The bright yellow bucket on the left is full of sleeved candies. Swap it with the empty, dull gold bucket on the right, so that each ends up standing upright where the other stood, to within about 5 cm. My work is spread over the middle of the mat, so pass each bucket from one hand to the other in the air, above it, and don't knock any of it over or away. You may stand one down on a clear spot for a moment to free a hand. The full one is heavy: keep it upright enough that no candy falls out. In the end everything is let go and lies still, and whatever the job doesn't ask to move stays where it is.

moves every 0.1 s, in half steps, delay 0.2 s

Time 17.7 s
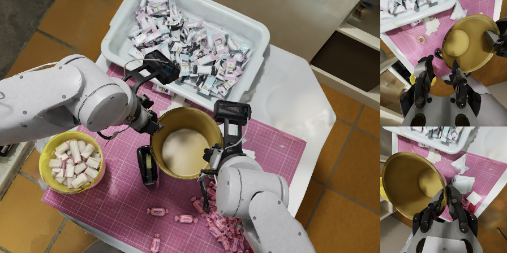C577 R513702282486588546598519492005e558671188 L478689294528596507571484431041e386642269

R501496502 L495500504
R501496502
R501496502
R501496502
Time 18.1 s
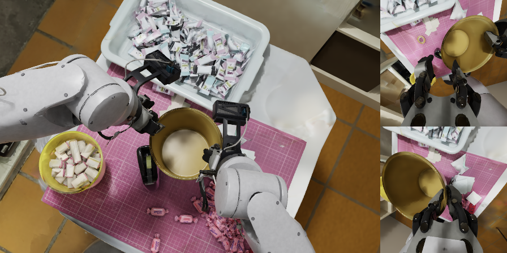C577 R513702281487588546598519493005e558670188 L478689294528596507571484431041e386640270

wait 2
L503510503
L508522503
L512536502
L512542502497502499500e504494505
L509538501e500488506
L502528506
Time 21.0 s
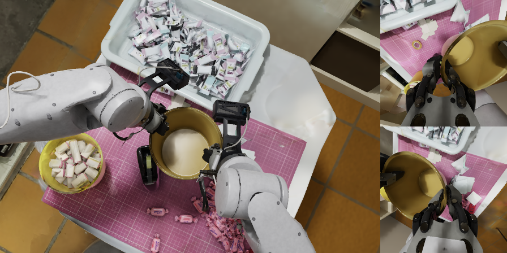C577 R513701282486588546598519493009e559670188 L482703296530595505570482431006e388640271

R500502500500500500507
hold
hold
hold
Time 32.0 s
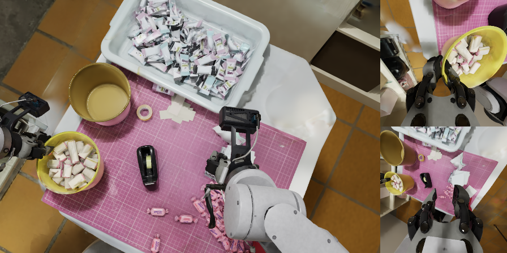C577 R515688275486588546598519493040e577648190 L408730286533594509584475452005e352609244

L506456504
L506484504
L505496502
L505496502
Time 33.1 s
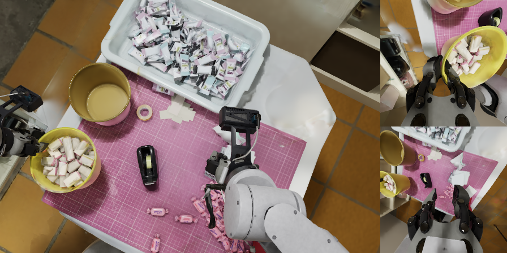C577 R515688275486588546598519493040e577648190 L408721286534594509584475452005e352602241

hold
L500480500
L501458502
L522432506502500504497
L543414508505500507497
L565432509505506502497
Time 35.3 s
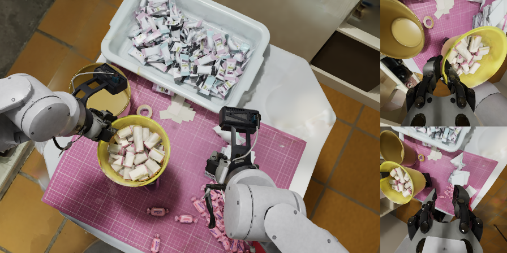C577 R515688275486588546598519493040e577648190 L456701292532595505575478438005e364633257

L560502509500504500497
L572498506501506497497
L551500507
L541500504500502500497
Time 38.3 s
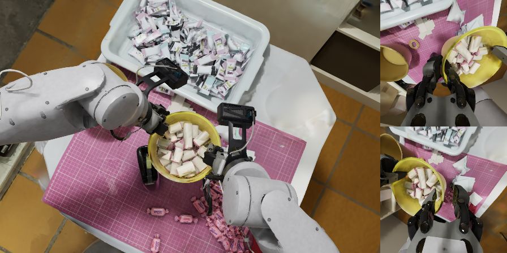C577 R513699281483585549597523494040e571658188 L483701295533594502570477432005e387642270

R496510506
R496506502501500502460e490514496
R496502500501500502460e491512495
R495500498499500503475
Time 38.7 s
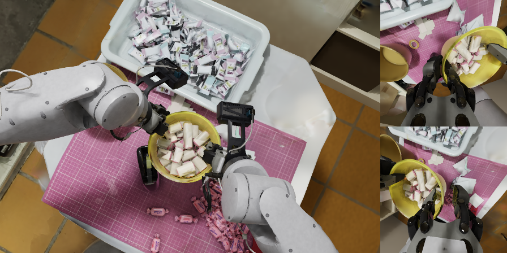C577 R513701282482585550597524494032e570659188 L483701295533594502570477432005e387642270

R502502499500502500494 L497502503
R503502501500502500495 L497502503
R503500501500502500495
hold
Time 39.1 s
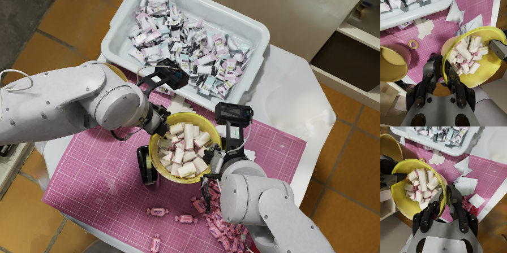C577 R512701282481585550597525494006e569660188 L483701294533594502569477432005e387642270

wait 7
L499500503503500501537
L499500503503500501537
L497502499500500500527
R496496502 L498504496498500501509
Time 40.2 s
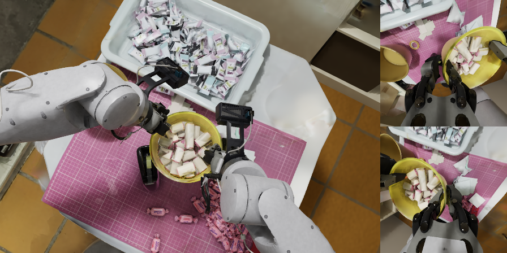C577 R512702282482585549597524493005e569661188 L483701295533594503570478432022e387642270

R496496502 L500502496
R496496502
R498498501
hold
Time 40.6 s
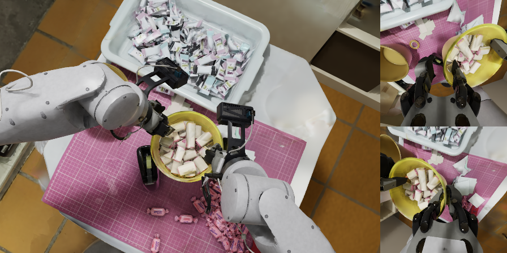C577 R513702282482585550597524493005e569661188 L483701295533594503570478432040e387641270

L495482498
L488464498
R510500504500502500495 L480444504
R523500508500506500495 L476434504
R528500510500508500495 L476438506
R547502515498514501495 L462468518504498498500e465462493
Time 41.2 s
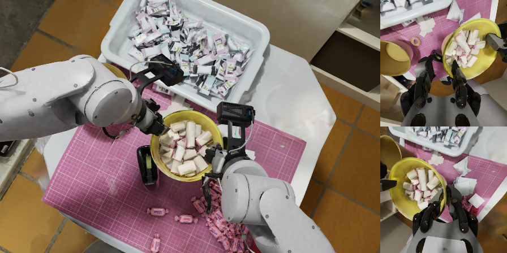C577 R513701282482585550597525493005e569661188 L480693294532595502570477432040e384638270

R563502521498518501495e497510493 L444494532503496501500e454464485
R567502524499518498495e495512493 L439506535502494504500
R561504522498518501495 L452514529501494502500
R561502522498518501495 L457522527501494502500
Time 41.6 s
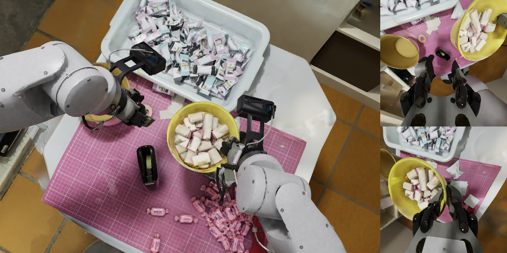C577 R523701286488585552596524483005e570661187 L471688298532595503571478433040e378632269

R571500524498520501495 L459524526
R574498525500520500495 L457524527500494500500
R576498526500522500495 L456524529501494502500
R574500525500522500495e492504506 L455524528501494502500
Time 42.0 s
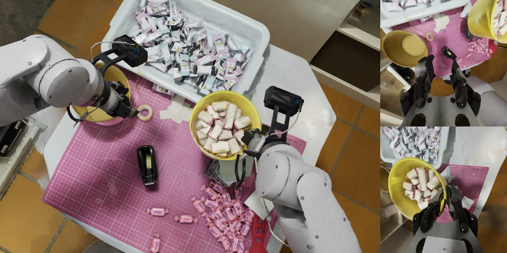C577 R536702290493585552593525471005e570661187 L463692303532595505573479435040e373630266

R574498525500520500495e489504509 L457526527503494501500
R567500524498518501495 L455528528501494502500
R567502524498520501495 L455526528
R568500528500522500495 L455526528501494502500
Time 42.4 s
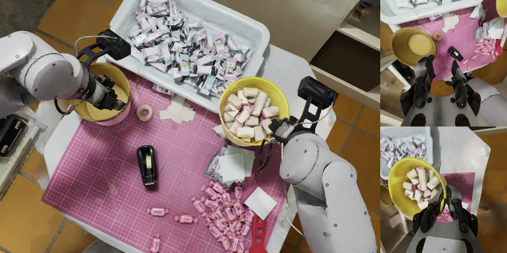C577 R551702296501585552587524458005e569661188 L455697309531595507575480437040e369629263

R571500529500522500495 L453526527501494502500
R570502527500520500495 L454526526499494503500
R566514527500524500495e475504524 L453528528501494502500
R562526524500526500495e466508527 L453528528501494502500
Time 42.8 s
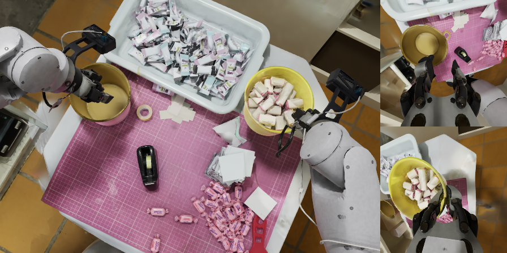C577 R564703301509586551580524445005e567660191 L446702314530595508577481439040e366628261

R545532518499522503495 L454526524499494503500
R534546514498512501495 L458526524501496502500
R532554515 L456526525501494502500
R531560511 L453526527501494502500
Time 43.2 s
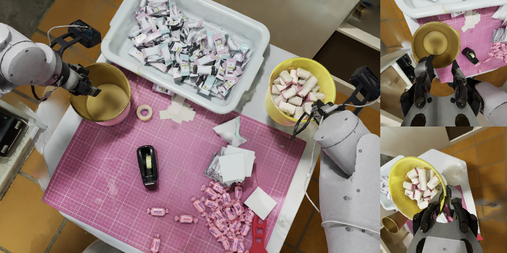C577 R577708305517585549571524434005e563660196 L438707320529595510579482442040e365628260

R519564505 L455526528
R508560503 L458524524501496502500
R500552500 L465520519501494502500
R500544500 L472518516
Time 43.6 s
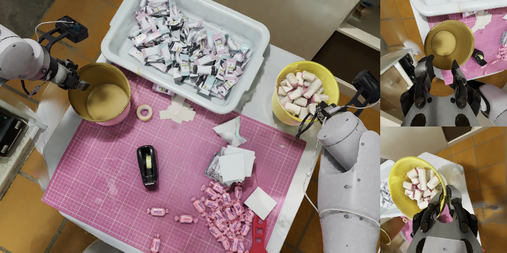C577 R582720307518585549570524433005e559661199 L429712325528595511581482444040e364628259

R500526500 L482512510
R497518499 L484510509501498502500
R499516503 L482510510
R500518500 L481512510
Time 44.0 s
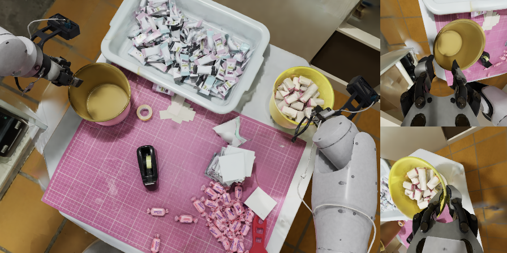C577 R582728307518586549570524433005e556661200 L425714328528595512582483446040e365629259

R499514498 L484510509
R498508501 L488508507501498502500
R498510501 L488508507
R498512501 L488508507
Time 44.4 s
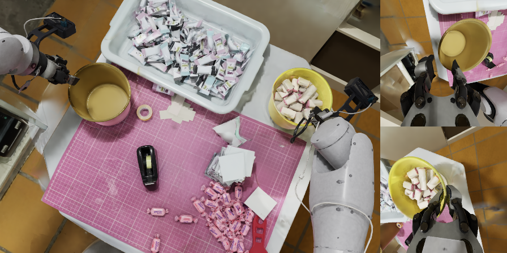C577 R583731307518586549570524433005e555661201 L422716329527596512583484446040e365629259

R500512500 L488508507
R501506502 L491506504
L496504502
R499504498 L498502501
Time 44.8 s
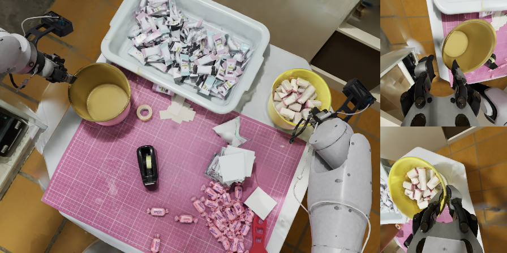C577 R582732308518585549570524433005e554661202 L420717331527596513583484446040e365630259

R498504496
R498504496
R499502498
R499502498
R499502498
R499502498
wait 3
R501502497500500500536 L503516501
R501502497500500500536 L508532503
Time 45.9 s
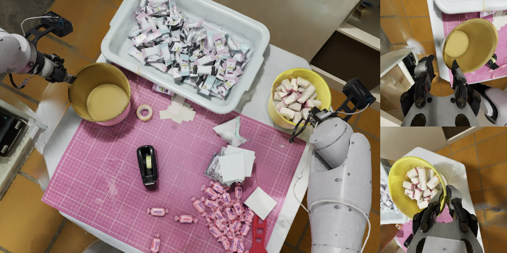C577 R582732308518585549570524433005e554661202 L419718331526596513583484446040e365630259

R504502498500500500526 L513552505
R503500501500500500507 L517562508
L512552503
R500496504 L509536501
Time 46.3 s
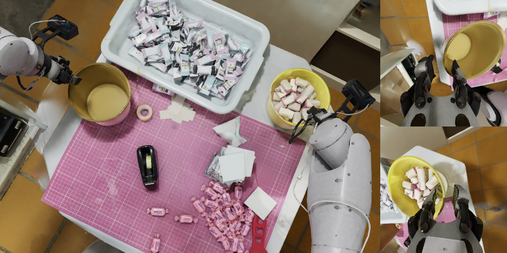C577 R582733307517586548570524433039e554661202 L421725332526596513583484446040e368634261

R499496503 L503516503500498500460
L503506501498498501460
L498500501500498500474
L501498502500500500493
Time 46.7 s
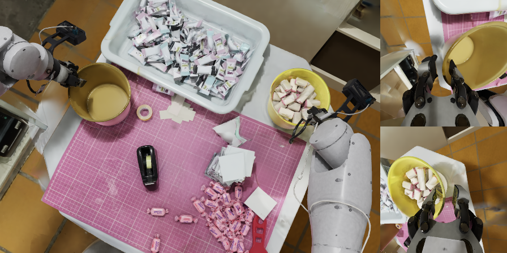C577 R582733307517586549570524433040e554661202 L423732333526596513583484447017e371637262

hold
hold
hold
R497482488 L500492500
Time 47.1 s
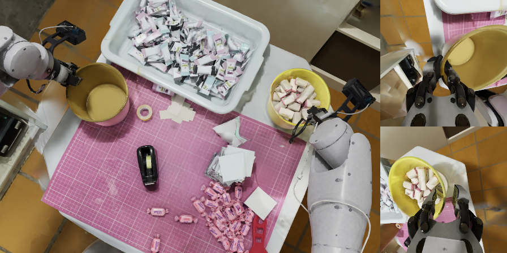C577 R582733308517586549570524433040e555661201 L423732333526596512583484447004e372637262

R493464479 L500486500
R492450471501500497519 L500480500
R490446465501500497519 L503476501
R491456473502498499511 L503478503
R492456471500498500539 L503472503
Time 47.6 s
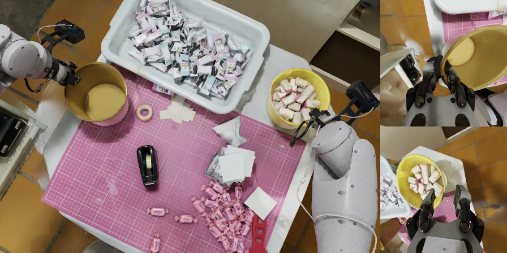C577 R580724303518586548569524432052e559664195 L423729332526596512583484447004e371636262

R490446465499498498537 L501464502
R491444469501498497540 L501462502
R490454472499498498531e510508476 L501466502
R495478483499498498519e499510487 L503480501
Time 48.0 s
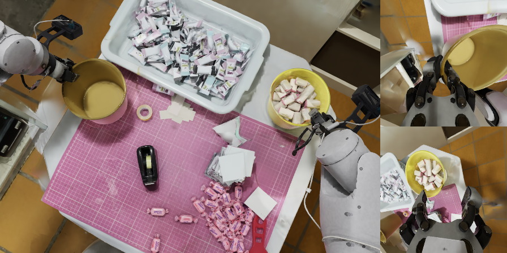C577 R578713297517586549569524432095e564665188 L423724332526596512583484447004e369634262

R495494498503500501507 L503492503
R496502500
hold
hold
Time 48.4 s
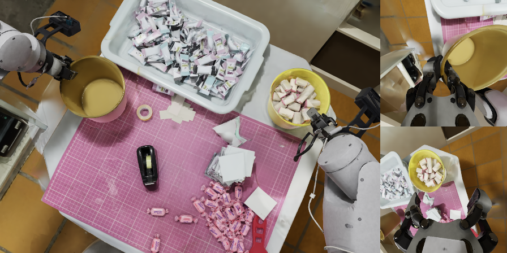C577 R578709294518585549570524433120e566666186 L423721333526596512583484447004e368633261

L496498484
L491498469
L480500448500498500497
L478502433
L479504440
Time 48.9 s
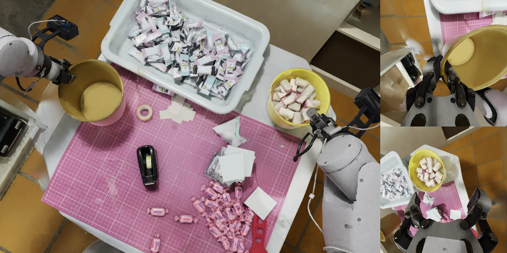C577 R578709294518585549570524433120e565666186 L422720329526596513584484447004e365630259

L478504438499498503497
L476502432
L477504430
L477504430499500503497
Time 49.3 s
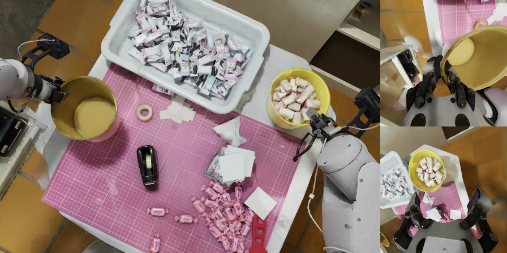C577 R577709294518585549570524433120e565666186 L418720317526596514585485449004e358623253

L476504428499498503497
L476506428
L474510428496498502497
L474512428
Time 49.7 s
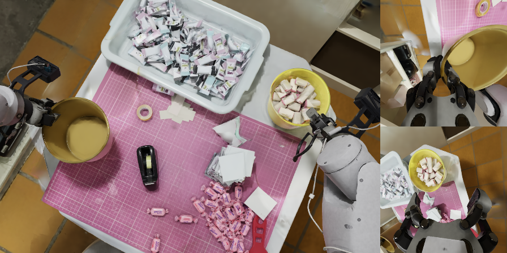C577 R577709294518585549570524433120e565666186 L414720303525596515585486450004e353614247

L476512432
L483530451
L489548468
L495546483
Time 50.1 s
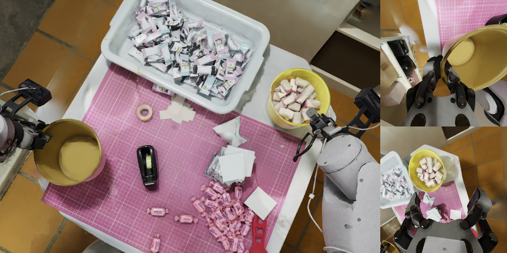C577 R577709294518585549570524433120e565666186 L409722291525596514586485450004e351608243

L494536492
L497524499
L497518497
L497510499501498502537
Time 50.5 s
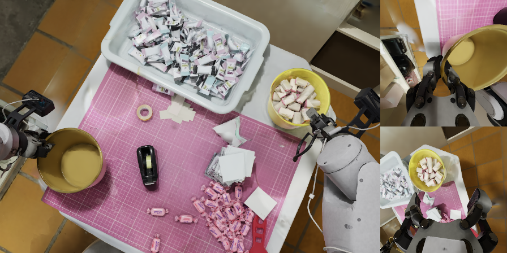C577 R577709294518585549570524433120e565666186 L409730288524596513586485451004e352611244

L497504499501498502537
L499502498500500500528
L500502496500500500509
hold
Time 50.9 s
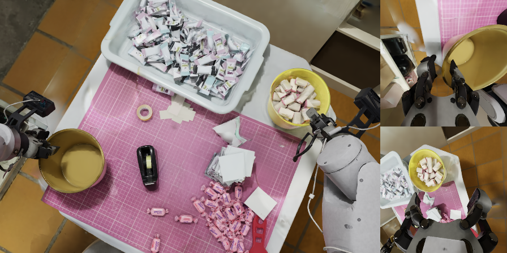C577 R577709294518585549570524433120e565666186 L408732288524596514586486451035e352612245

L498502496
hold
hold
L494480496
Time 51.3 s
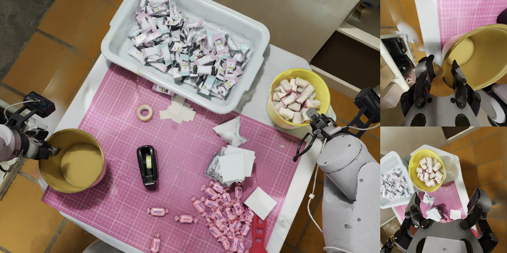C577 R577709294518585549570524433120e565666186 L408732287524596514586486451040e352611244

L491458493
L486434493500500500520
L484420494500502500520
L481418495502500499540e504420468
L483422496502500499539e508420468
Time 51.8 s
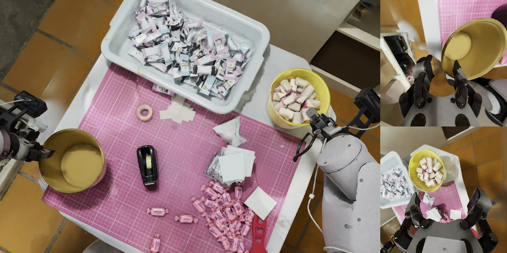C577 R577709294518585549570524433120e565666186 L406722285523596513586486451052e351604240

L482438493501500502540
L486446493501500502535
L494468496500500500522
L499488503502500499510
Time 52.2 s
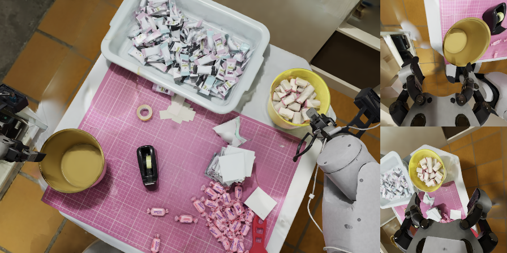C577 R577709294518585549570524433120e565666186 L402708284524596513586486451105e352590234

hold
hold
hold
hold
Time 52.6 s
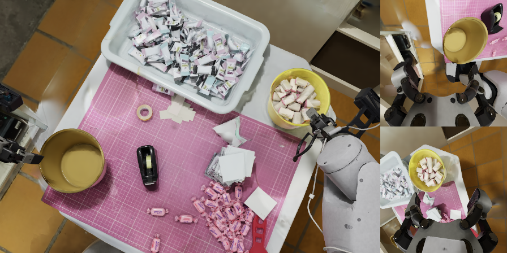C577 R577709294518585549570524433120e565666186 L402706284524596514586486451120e352587232

hold
hold
hold
hold
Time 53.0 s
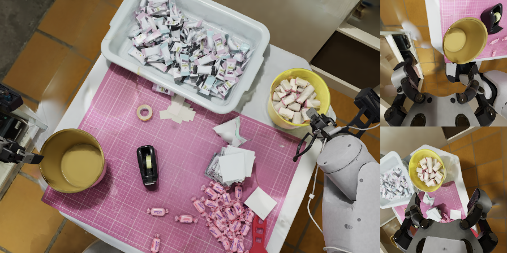C577 R577709294518585549570524433120e565666186 L402705284524596514586486451120e352587232

hold
hold
hold
hold
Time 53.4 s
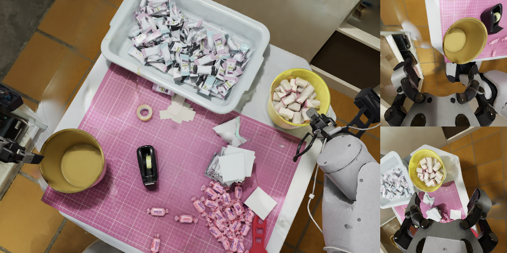C577 R577709294518585549570524433120e565666186 L402705284524596514586486451120e352587232

hold
hold
hold
hold
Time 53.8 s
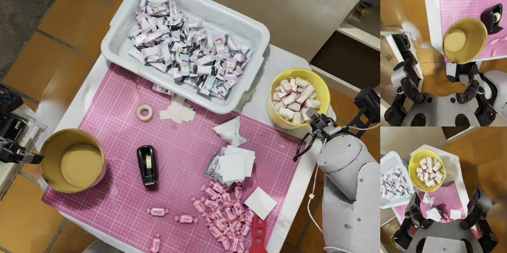C577 R577709294518585549570524433120e565666186 L402705284524596514586486451120e352587232

done
